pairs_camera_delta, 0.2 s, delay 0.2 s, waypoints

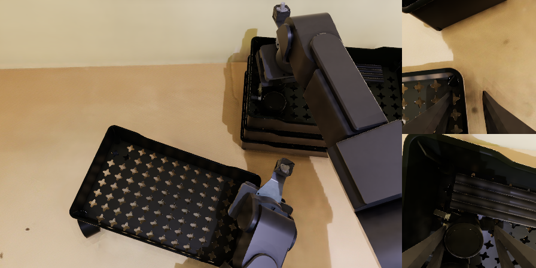R 159 -113 661, -2 23 97, 99 -14 5, 61. L 109 131 672, 2 -10 99, 90 44 3, 38. Camera 692, -1 -43 -90

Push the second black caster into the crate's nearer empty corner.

R: position x=-2 y=+0 z=+0 rotation rx=-0.4 ry=+0.5 rz=-0.2 grip=+1 | L: position x=-1 y=-1 z=+1 rotation rx=-0.1 ry=-0.3 rz=+0.2 grip=+1
